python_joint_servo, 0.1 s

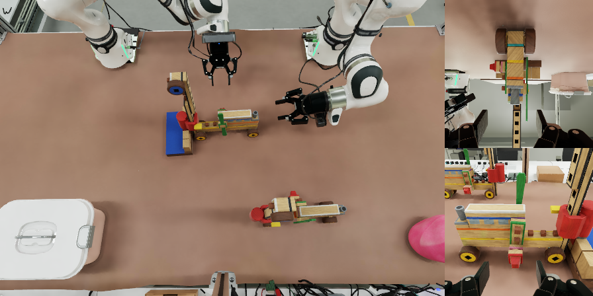R joints 43 26 43 -126 -91 105 141, 258 6 149, 86 5 -50, 7 -100 3, 64. L joints -29 13 19 -149 -98 105 -21, 389 224 160, 5 -96 -26, 100 5 0, 64. Camera 830 28 933, -35 -2 -94, 0 100 -2
right.servo_j([0.757, 0.456, 0.743, -2.191, -1.582, 1.837, 2.465])
right.gripper.move(0.064)
left.servo_j([-0.513, 0.220, 0.334, -2.596, -1.714, 1.838, -0.359])
left.gripper.move(0.064)

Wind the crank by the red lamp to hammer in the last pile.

finish()
